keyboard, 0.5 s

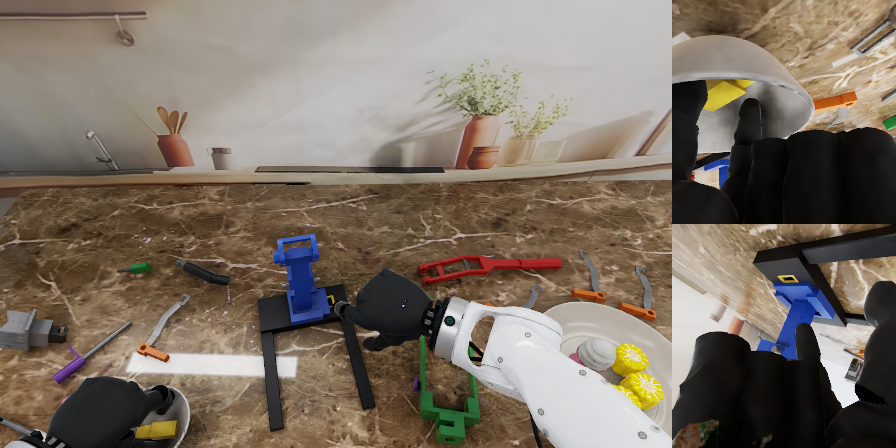R 41 553 309, -50 86 -3, 61 33 -72, 46, tips -8 -118 205, 7 -175 197, -25 -133 94, -8 -135 88, 8 -125 80. L -254 593 165, 45 89 3, -5 0 100, 32, tips -11 128 200, -1 166 192, -23 131 94, -13 128 84, 4 124 76. Camera 625, 0 73 69, 100 0 0

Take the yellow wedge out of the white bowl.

R> x1 L> d2 f2 w2 x2 thumb 0 1 0
